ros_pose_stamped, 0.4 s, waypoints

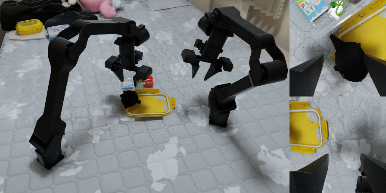R 113 -265 154, 7 24 -97, -24 -94 -25, 46. L 235 -16 97, 5 -3 -100, -72 -70 -2, 61. Camera -574 164 680, 75 -23 -62, -29 -96 0
right_pose: {position: {x: 0.1127, y: -0.2651, z: 0.1536}, orientation: {x: -0.984, y: 0.122, z: -0.018, w: 0.125}}
right_gripper: {position: 0.0464}
left_pose: {position: {x: 0.2345, y: -0.0160, z: 0.0971}, orientation: {x: 0.921, y: -0.389, z: 0.030, w: 0.002}}
left_gripper: {position: 0.0605}

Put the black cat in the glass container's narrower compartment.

right_pose: {position: {x: 0.1127, y: -0.2652, z: 0.1536}, orientation: {x: -0.984, y: 0.123, z: -0.019, w: 0.126}}
right_gripper: {position: 0.0465}
left_pose: {position: {x: 0.2017, y: -0.0121, z: 0.0979}, orientation: {x: 0.968, y: -0.249, z: 0.040, w: 0.001}}
